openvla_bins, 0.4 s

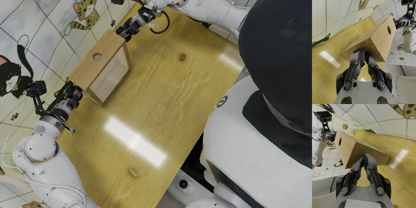R -131 -241 860, -77 55 32, -4 -55 84, 0. L -270 -49 815, 28 -72 64, 77 -24 -60, 0. Camera 1023, 0 -23 -97

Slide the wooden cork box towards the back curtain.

123 123 129 128 128 126 0 125 124 128 128 127 127 0
